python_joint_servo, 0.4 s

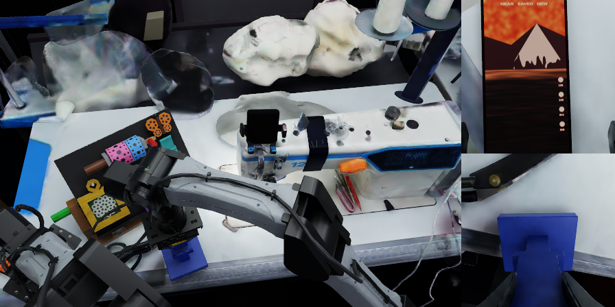R joints 61 133 126 -85 0 46, 217 176 99, -1 -2 -100, 26 -97 2, 32. L joints 48 86 44 -22 -3 -11, 216 459 45, 26 36 -89, 85 -52 3, 98. Camera -95 109 820, 58 -7 -81, -13 -99 0
right.servo_j([1.063, 2.315, 2.199, -1.478, 0.000, 0.801])
right.gripper.move(0.032)
left.servo_j([0.836, 1.496, 0.763, -0.378, -0.053, -0.187])
left.gripper.move(0.098)

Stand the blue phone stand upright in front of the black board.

right.servo_j([1.073, 2.330, 2.248, -1.489, 0.000, 0.726])
right.gripper.move(0.018)
left.servo_j([0.840, 1.494, 0.778, -0.348, -0.096, -0.187])
